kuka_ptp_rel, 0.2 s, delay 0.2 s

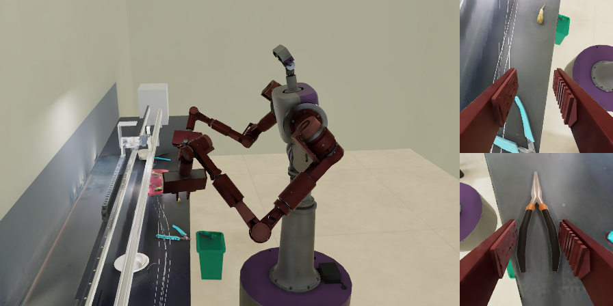R joints 137 -54 -80 -71 66 109 -77, 560 -456 20, 21 60 -77, 95 -30 2, 40. L joints 31 73 -65 -99 -65 104 30, 533 233 118, 11 -56 -82, -98 -19 0, 34. Base. Camera 440 1737 848, -6 -94 -34, -100 6 0

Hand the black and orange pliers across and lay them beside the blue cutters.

R: GRIP(0.0)
L: PTP_REL {A1 -1.11, A2 0.69, A3 0.50, A4 0.76, A5 -0.24, A6 0.30, A7 0.04}
L: GRIP(34.5)
